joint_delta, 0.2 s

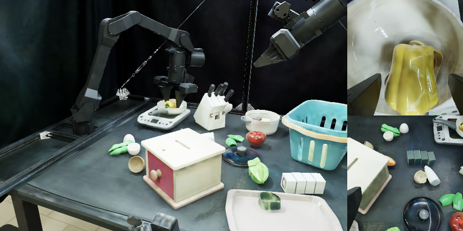R joints 1 72 81 -49 -1 0, 10 -106 300, 1 75 -66, 100 -2 -1, 86. L joints 45 113 89 -74 2 -17, 249 234 73, -12 7 -99, -40 -91 -1, 58. Camera -718 -186 426, 86 37 -36, 39 -92 0

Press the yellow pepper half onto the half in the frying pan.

L500502503499500496495
